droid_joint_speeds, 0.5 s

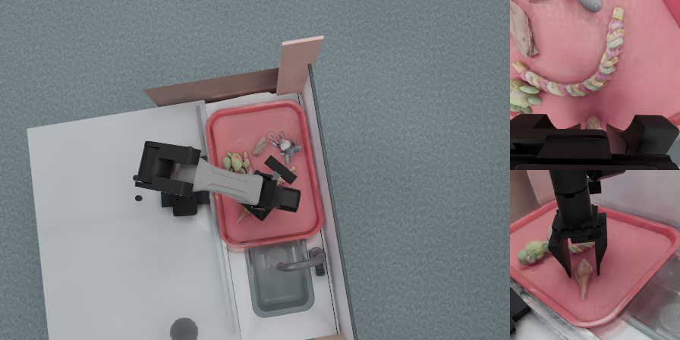R joints -16 89 43 -46 0 -62, 182 -92 24, -3 1 -100, 72 -70 -3, 51. Camera 203 -109 1168, 0 11 -99, 100 -8 0

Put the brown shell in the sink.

[0.00, 0.01, 0.00, 0.00, 0.01, 0.00, 0.88]
